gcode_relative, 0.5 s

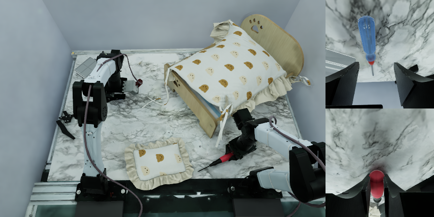R 140 -232 16, -1 2 -100, -90 -44 0, 21. L 445 315 48, -1 12 -99, -100 2 1, 61. Camera -164 46 957, 50 1 -87, -1 -100 -2

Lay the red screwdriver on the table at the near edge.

T1 G91 G1 X0.0 Y0.0 Z0.0 A0.0 B0.0 C0.0 S0.0
T2 G91 G1 X1.0 Y0.8 Z-12.0 A-0.1 B0.0 C-0.7 S61.9
